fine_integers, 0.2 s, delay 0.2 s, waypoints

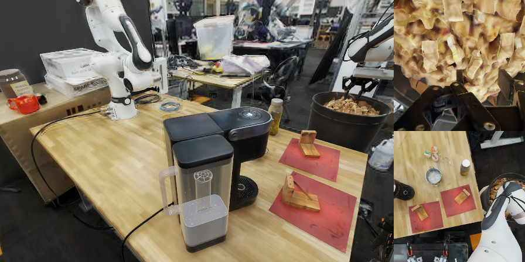R 530 -595 189, 12 -21 -97, 90 44 2, 48. Camera 264 598 542, 69 -52 -50, -61 -79 -2
53032,-59454,18878,15445,24785,-1716,4843

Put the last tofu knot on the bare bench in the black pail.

52210,-57987,24667,15360,24919,-1857,4819
